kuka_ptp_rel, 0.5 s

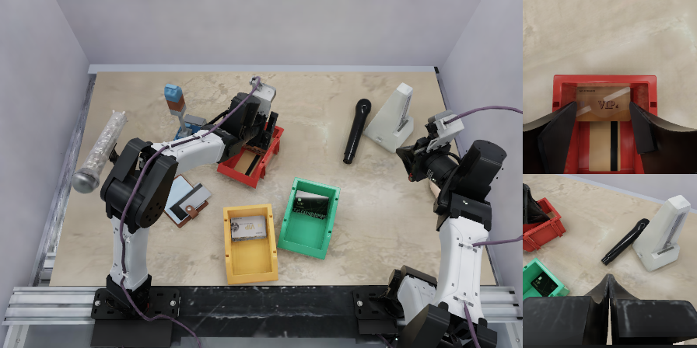R joints -26 50 37 -11 -48 -16, 298 -307 226, 87 41 -28, 42 -91 -2, 0. L joints -34 116 77 2 -7 -4, 454 21 80, 72 -35 -60, -44 -90 0, 65. Camera -163 15 958, 48 0 -88, 0 -100 0

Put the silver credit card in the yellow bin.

L: PTP_REL {A1 3.64, A2 -12.73, A3 -0.32, A4 -23.13, A5 6.73, A6 6.80}
L: GRIP(64.1)
